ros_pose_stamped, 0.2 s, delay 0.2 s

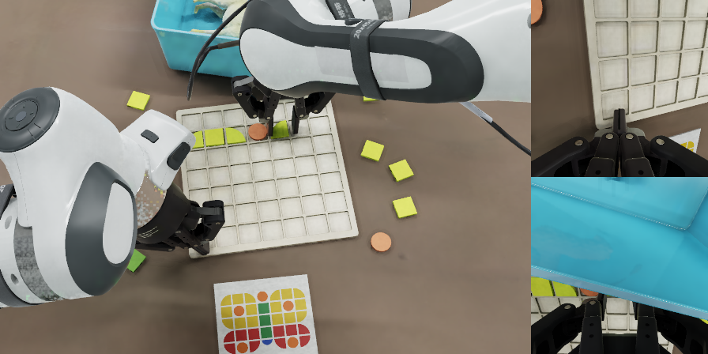R 509 16 19, -14 2 -99, 18 -98 -5, 31. L 329 104 19, 7 -36 -93, 16 -92 36, 0. Camera -2 1 860, 46 3 -89, 7 -100 0
right_pose: {position: {x: 0.5092, y: 0.0155, z: 0.0192}, orientation: {x: -0.993, y: -0.094, z: 0.069, w: 0.017}}
right_gripper: {position: 0.0311}
left_pose: {position: {x: 0.3295, y: 0.1041, z: 0.0186}, orientation: {x: 0.979, y: 0.086, z: 0.018, w: 0.185}}
left_gripper: {position: 0.0004}

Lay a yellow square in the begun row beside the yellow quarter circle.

right_pose: {position: {x: 0.4996, y: -0.0068, z: 0.0522}, orientation: {x: -0.992, y: -0.115, z: 0.043, w: 0.023}}
left_pose: {position: {x: 0.3242, y: 0.1012, z: 0.0096}, orientation: {x: 0.978, y: 0.090, z: 0.016, w: 0.188}}
left_gripper: {position: 0.0005}
